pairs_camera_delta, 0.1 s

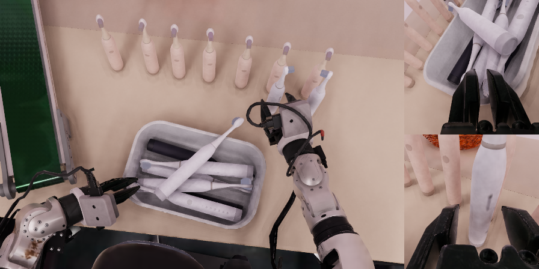R 136 -62 948, -25 -80 55, 96 -26 5, 41. L -122 88 904, 82 -31 48, 23 95 23, 8. Camera 972, 0 -28 -96

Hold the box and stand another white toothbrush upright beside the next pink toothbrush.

R: position x=+4 y=+13 z=-10 rotation rx=+1.6 ry=+1.1 rz=-7.1 grip=+1 | L: position x=-3 y=+4 z=+6 rotation rx=-1.4 ry=-1.1 rz=+0.3 grip=+1
